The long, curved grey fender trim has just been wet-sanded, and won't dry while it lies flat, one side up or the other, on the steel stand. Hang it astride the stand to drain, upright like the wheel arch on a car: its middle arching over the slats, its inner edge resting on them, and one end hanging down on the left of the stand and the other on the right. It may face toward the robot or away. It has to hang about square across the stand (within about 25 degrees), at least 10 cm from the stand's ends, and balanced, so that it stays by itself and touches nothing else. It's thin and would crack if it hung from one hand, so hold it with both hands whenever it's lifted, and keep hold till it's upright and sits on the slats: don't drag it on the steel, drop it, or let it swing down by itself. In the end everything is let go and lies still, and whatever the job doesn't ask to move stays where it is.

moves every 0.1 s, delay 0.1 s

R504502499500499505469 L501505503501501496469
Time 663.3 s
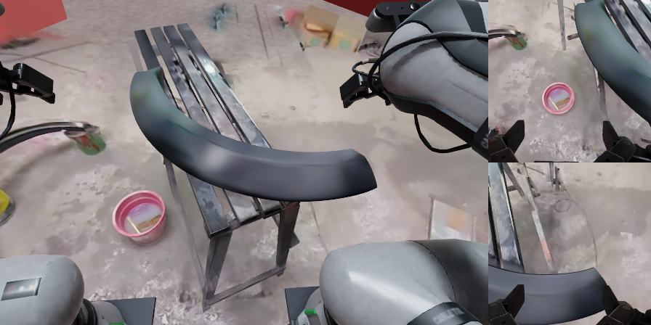C552 R567586354498589546600497508089e566536203 L401582345496586550600501507089e432536195

R507505497500498509469 L502510507501502492469
R513510494501496516472 L504519513503503485472
R515513492501495522483 L506525519504505480483
R516516489502494526493 L508531523504506477493
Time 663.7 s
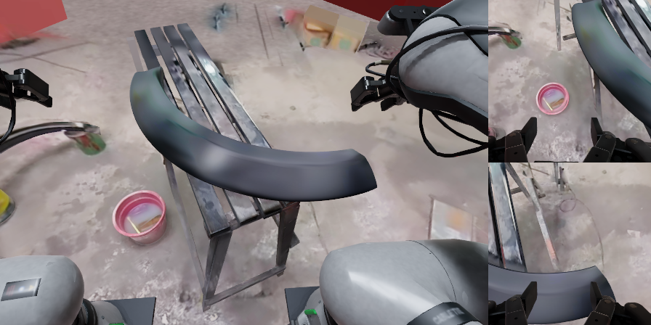C552 R572589353488588546599509509058e569537203 L401586346505585552599491506058e428534197

R515517487503493527500 L508533525503507475500
R513519484504493527500 L508534526503507475500
R512520481505493527500 L507534527503506475500
R511521480506494527500 L505535527503506476500
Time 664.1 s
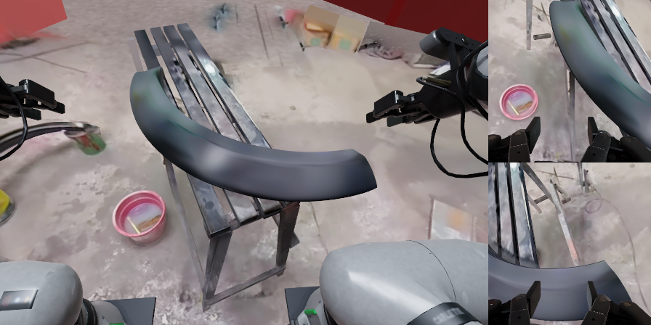C552 R579596350464581546593535513058e575540202 L403596352530578554594465499059e414529202

R511521479506494527500 L504536527504506476500
R511523478507495527500 L503537528504506476500
R512523478507496528500 L501536529504506476500
R514525479507496528500 L499535530503506477500
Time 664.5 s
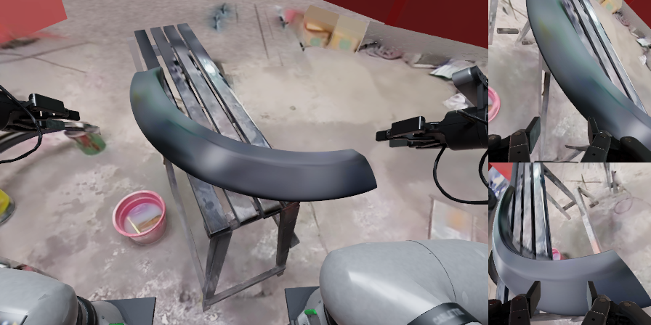C552 R584607342440563549578560519058e581545200 L406608358555563555578439491059e394526214

R517526479507497527500 L497534531503505477500e439493565
R519528480507497526500 L496534531503505478500
R520529481507497526500 L496535530503506478500
R520531482507497526500 L497534529503507477500
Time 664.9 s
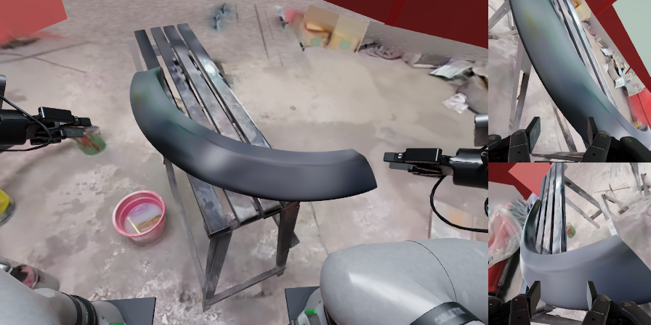C552 R589615336427544552561576523058e587550199 L406618364569547555563423486059e377527228

R520532483507497526500 L497532530504507476500
R519533484507498525500 L497529530505506475500
R519532484508499525500 L499526530506506474500
R517531486509500526500 L500524530507505472500
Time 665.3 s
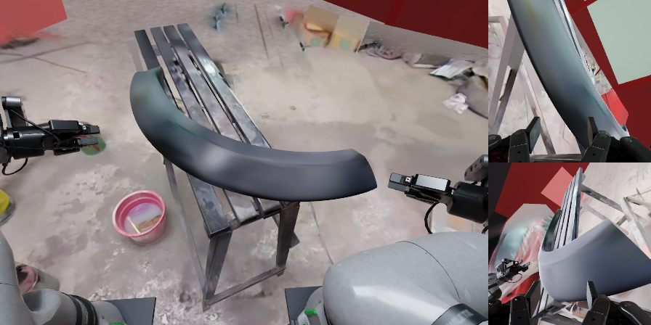C552 R593628330418521553541587528058e598557201 L406630370581529550543412482059e360537244

R516528488510500526500 L501524529507505471500
R515526492511501527500 L502524529507505471500
R514525495512502527500 L503525528507506471500
R513525499513503528500 L503525528508506471500e464603531
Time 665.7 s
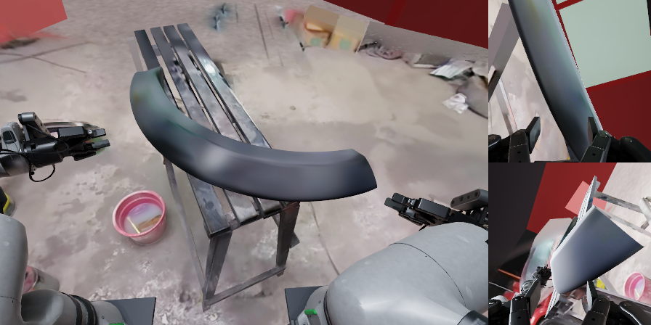C552 R596639325417499555520593532058e607569202 L407638376588505547518404477059e346557254

R512525501513504528500 L503526528507506471500e474604532
R511524504513505528500 L503525528507505470500
R509524506513505528500 L503525528506506470500
R507522510514506528500 L504524527505506471500
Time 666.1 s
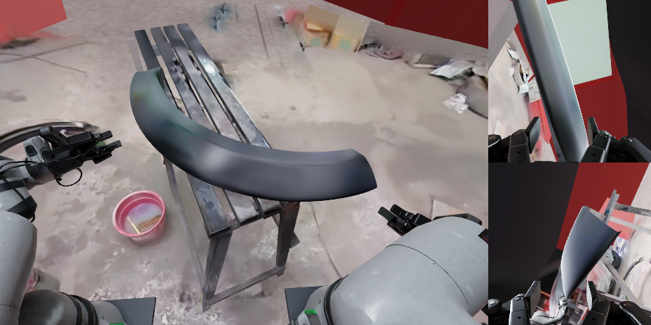C552 R598647325423474558498592539058e613586203 L409645382588478543491405470059e340581262

R506521512514506527500e515565521 L504523526504507472500
R506514511511505520500e518543523 L502518520503506479500e511553543
R504513512510504517500 L501515517503505482500e514541544
R503510511508503514500 L500511516502505484500
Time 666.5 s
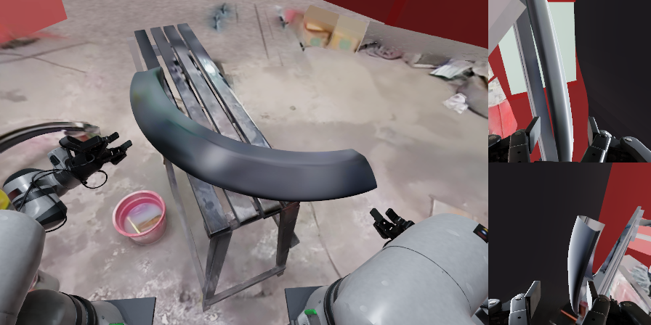C552 R598653328435452559481586548058e616601207 L412650387581456538467411468059e341601271

R503508510508503513500e517523524 L499508515503504486500
R503506507507504512500e517518524 L499506513503504488500e515518538
R502506506507503511500 L498506511502503489500e514513536
R501505506506503509500 L499506510501503490500
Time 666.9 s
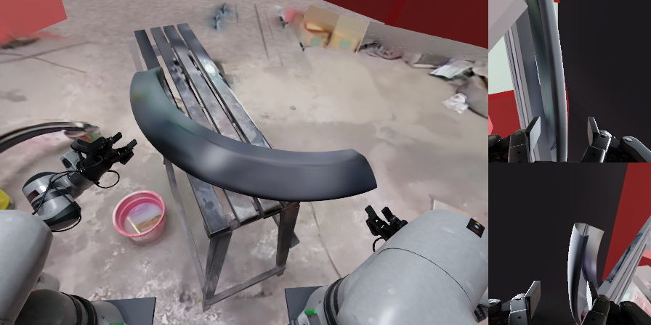C552 R597656331443443558472581552058e620607213 L413652390576444534454417468059e345608281

R502504506506503509500e514513522 L500505509502502492500
R502504507506504509500e513513522 L500504509503502492500e515508532
R501505506505503508500 L499504507503502492500e515506532
R501504504505502506500 L499505506502501495500
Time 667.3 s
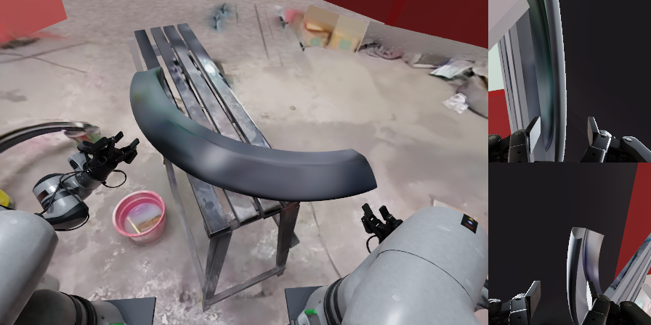C552 R596657333448437558468577555058e623609217 L413653392571438533447422468059e347610287

R502502501504502504500e507508513 L500504505502501498500
R504500499504502503500e504506509 L498502504
R504500498503502503500 L496501502
R504500498503501502500 L496501501
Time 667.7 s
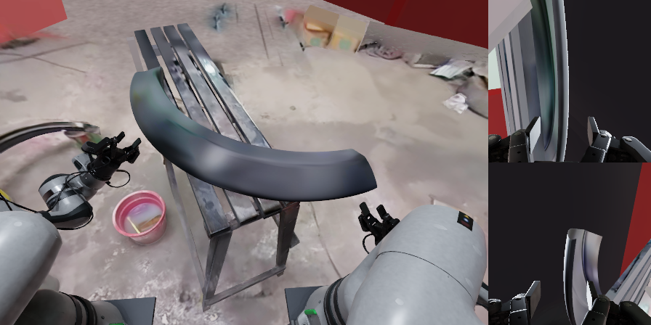C552 R596657334449436558467576556058e624609219 L413653393571437532445422468059e349611290

R504500498503501502500 L499502501
R503500499 L501501501
L502501501
hold
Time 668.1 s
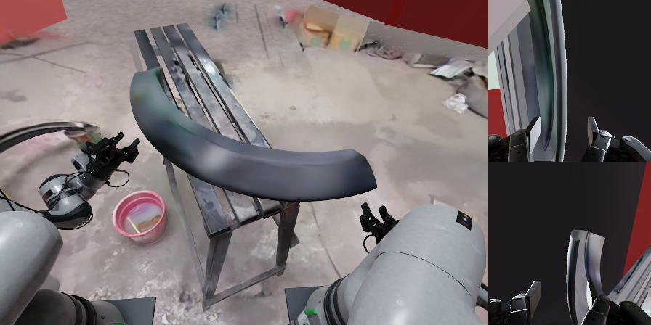C552 R597657333450434557467575557058e625610220 L413654393571437531445423467059e350611291

hold
hold
hold
hold
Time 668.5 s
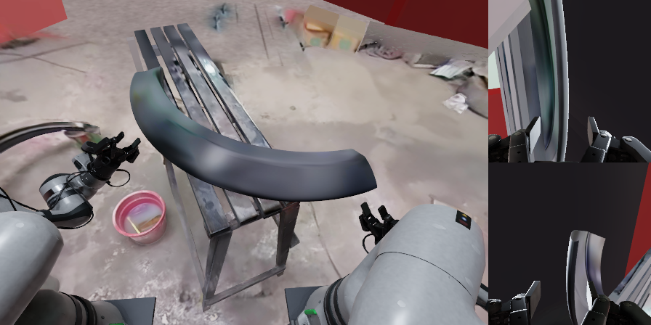C552 R597657333451434556466574558058e625610220 L413654393571437531445423467059e350611292

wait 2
R494495504 L505494503
R488491509499500501500 L510488506
R481485515 L518482509499500501500e501476513
R476481521e511482510 L525477511e501469518
R475478525e514477513 L531475512499501503500
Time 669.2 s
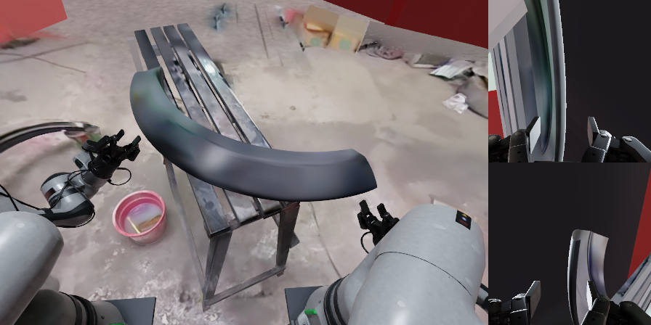C552 R594654335453431555465572559058e625610221 L415650396569435532444424466059e350609294

R474477527497500498500 L534475510499502504500
R476479522496499496500 L530480508498502504500
R480481517495499495500 L525484506497501504500e502470513
R487488510495499496460e511472507 L517491503497500503460e501476508
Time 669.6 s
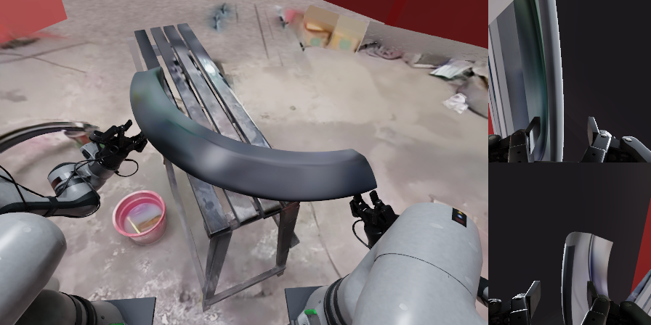C552 R589648342454430555464571560058e628608224 L422643399569435530443425466059e352603298

R491493506495499496460e509476506 L512497501497500504460
R493497503495499496460 L508501499498500504460
R492499503496499496460 L506502498498500503460
R492499502496499496467 L506502498498500503465
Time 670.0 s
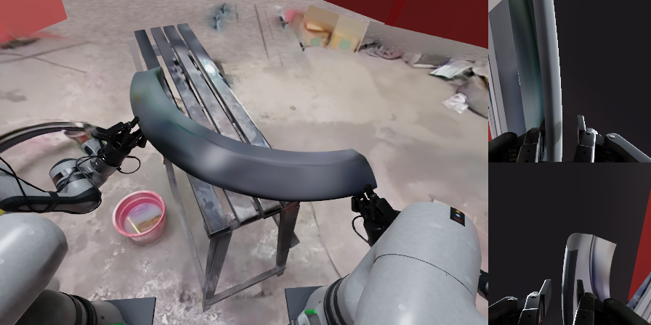C552 R588647343454431556464572559024e629605225 L424642400570435530444424466025e352600300

R493498502497499497476 L506502498498500503475
R494496500498499498484 L504498498498501502485
R495497501498499498484 L503496498499501501492
R496498502498499498484 L504496498499501500492
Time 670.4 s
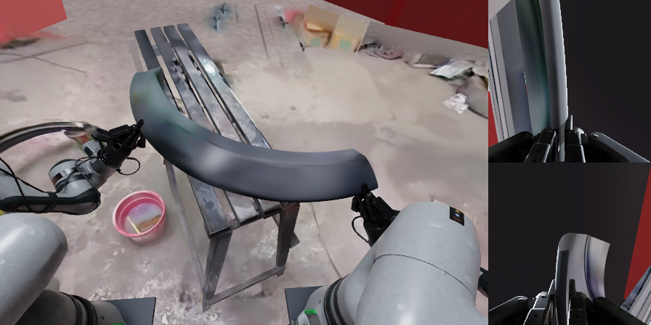C552 R588646343453433557465574558016e630603226 L424643400572438532447422467008e352599300

R496499502 L504496498500501500492
R496500502 L504497498
R496501502 L503497498
R496502502 L503498498
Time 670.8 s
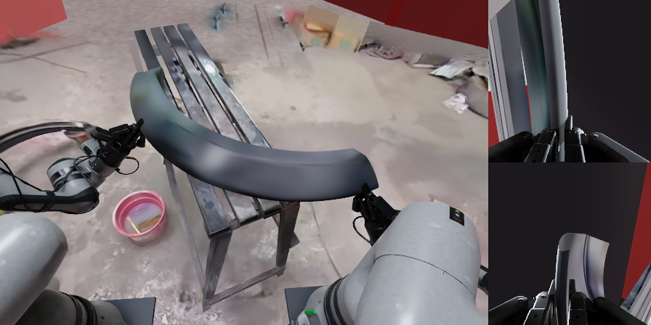C552 R588646343452434558466575557016e630601225 L425643400572439532447421468008e351597300

R496502502 L503498498
R496502502 L504498498
R496502502 L504498497
R496502502 L504498497
R496502502 L504498498
R496502502 L504498498
R496502501 L504498498
R496502501 L504498498
R496502501 L504498498
R496502501 L504498498
R496502501 L504498498
R496502501 L504498498
R496502501 L504498498
R496502501 L504498498
R497493501 L503490498
R498485501 L503482498
R499466504499499501490 L501461498499500500492
R500449506498498502490 L500443497498499501492
R501452517494495504490 L498437493494496504492
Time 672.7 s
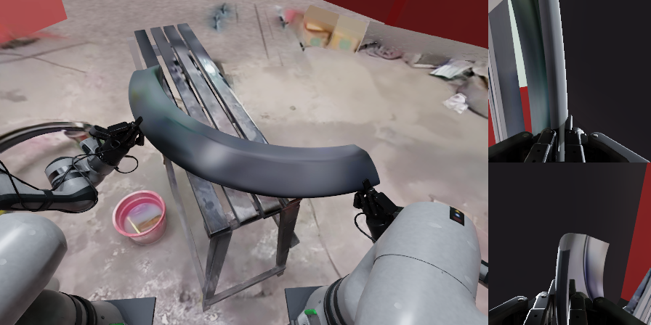C552 R588637346452434558466575556016e631596226 L424635400571439534448421468008e350589296

R502461527489491507490 L495438489490494506492
R502476525489491507490 L495452487489494507492
R502489530488490507490 L494461484487493507492e496428459
R503497536487489508490 L495466483486491508492e502429457
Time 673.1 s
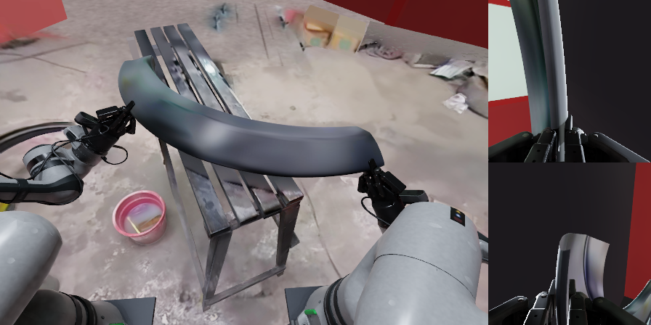C552 R589630354452438562458578546016e632589228 L422623399572447544454415472008e347574289

R503500530489490507490 L497474486489493506492
R503507532490490507490 L498480487489493506492
R503514534489490507490 L500487488488493506492
R504516532491490506490 L502490491490494505492
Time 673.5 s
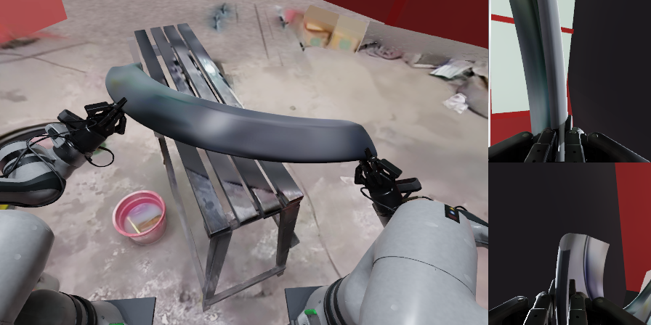C552 R589633364450444566449581531016e636587235 L420619395571459558462409481008e348559279

R503518535490490506490 L502489491489493505492
R502519539490489507490 L502488492489492505492
R502516535491490506490 L503486494490493505492
R500516537491490507490 L503484494490493505492
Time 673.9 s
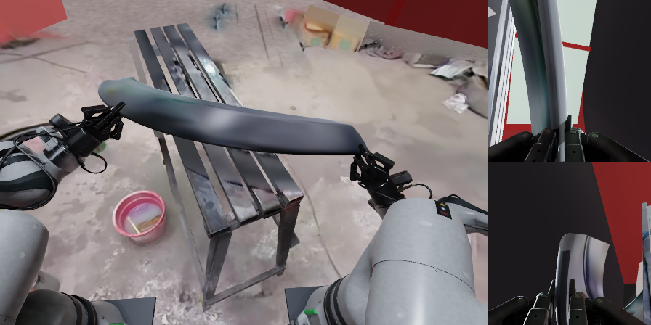C552 R589639374447451569444581514017e639587244 L419621392567471569469405491008e352547273

R499517539489489507490 L503484495489492505492e531453481
R500514534492491507490 L504484497491494504492e528460484
R499514536491490507490 L504484497490493504492
R498514539489489507490e504508542 L504484498488493503492
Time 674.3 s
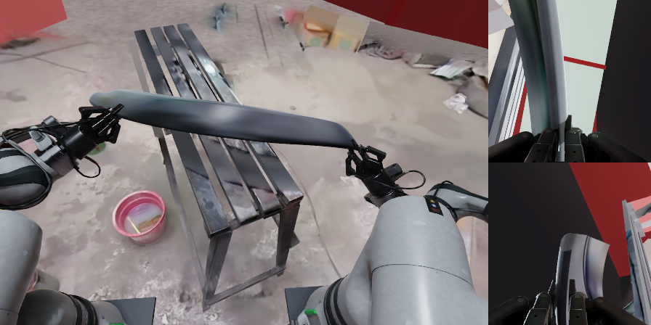C552 R589645385442459570440580498017e641587255 L418621389561485578474403501008e360535267

R498510533492491507490e503506536 L505484501491494502492
R497509536490490507490 L505483501489494502492
R496510538488489507490 L505483502487493501492
R498505530491491506490 L506483504490495501492
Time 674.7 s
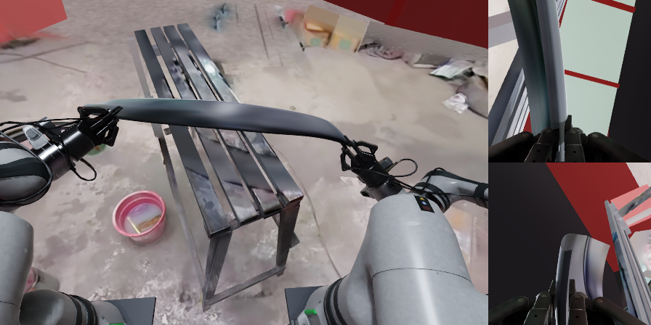C552 R587652395437467570438577482017e642587265 L418621387553498585477404512008e371525263

R498504533489490506490 L506483505489494500492
R497505536487489506490 L507483506487493500492e541476483
R499500528491491506490 L507481509491495499492e525486484
R497499532489490506490 L507478511491494498492
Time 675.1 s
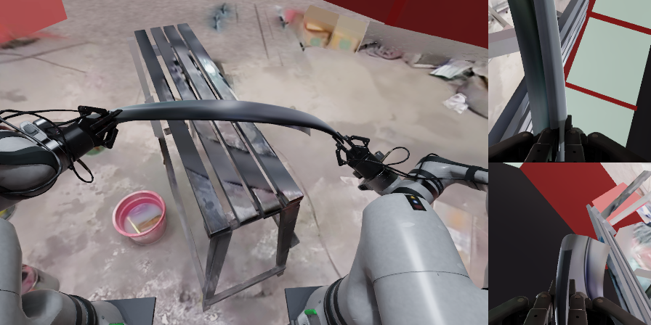C552 R586657406431477569440572464016e641586277 L418623384544517588479407528008e385516259

R495499535487488506490 L506474513490492497493
R494500540484487506490 L507469516489490496493
R493499544482486505490 L508463518489490496493
R491498544481485504490 L508459521490489495493
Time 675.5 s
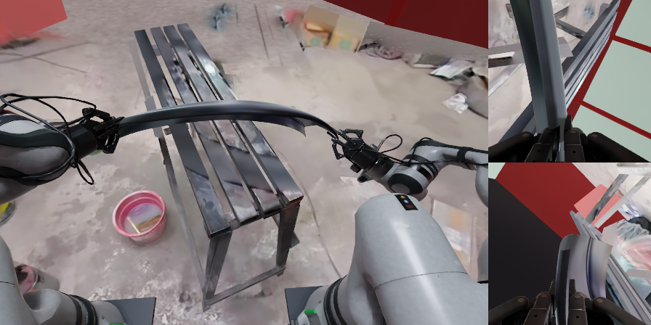C552 R584661418425488565444564447016e637584290 L419627382533536587475414545008e390513256

R490498543481484504490e481496548 L507455524490489494493
R490498541480484503490e479499547 L507455526490488494493
R491499540480484503490 L508455528490488493493
R492499539479485503490 L508455530490488493493
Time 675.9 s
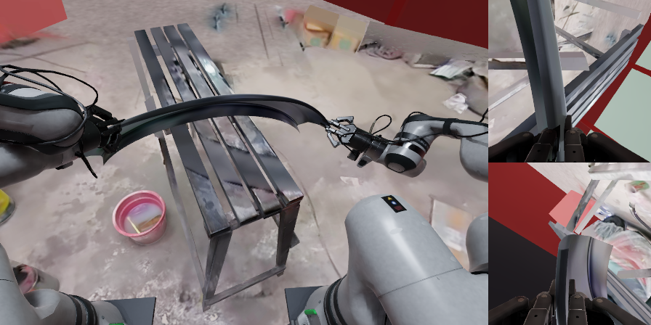C552 R581663429418501557453554431016e632582303 L419627381524550583467424555008e393512254

R493499537480486503490 L508457533491488493493e529491512
R497497526484489503490 L507458533495491494493e528491511
R499495521486489503490 L506460534497492494493
R502494515487490504490 L507462534498492494493
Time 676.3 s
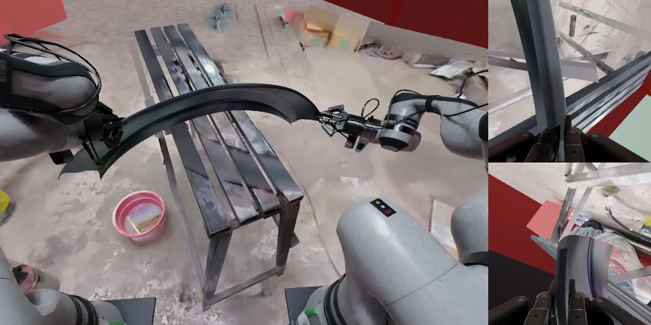C552 R576666442413514547462542418016e624582315 L420626381518562576458435563008e399510258

R503493513488490504490 L507461534498493495493
R504492511489491505490 L507459534500493495493
R506491507491493505490 L507458535502495496493e513497506
R507492505492494506490 L507458535503496496493e512498504
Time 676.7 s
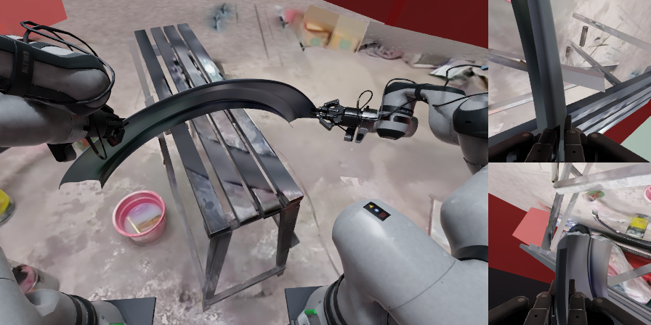C552 R575666446411520541468537413016e619583321 L420627381515568572453441565008e403509261

R507493503493494506490 L506459534504497496493
R506494503493494506490 L506459534504497497493
R505494503493494506490 L505458534504497497493
R505495504492495506490 L505457534504497497493
